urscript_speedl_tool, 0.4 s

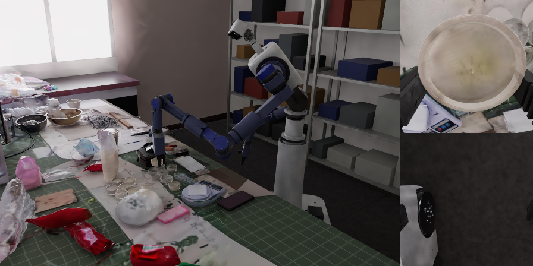R 316 1106 2440, -23 97 6, 18 -2 98, 82. L -193 711 1559, 0 100 0, -20 0 98, 56. Base. Head 26 61. Camera 839, 0 34 94, 100 0 0

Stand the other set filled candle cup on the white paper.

speedl(in_tool([0.000, 0.000, 0.000, 0.00, 0.00, 0.00]), a=5) # right
rq_move(3) # right
speedl(in_tool([-0.188, 0.020, -0.111, -0.02, -0.01, 0.04]), a=5) # left
rq_move(119) # left
set_base([0.000, 0.000, 0.000])
set_head([0.00, 0.00])
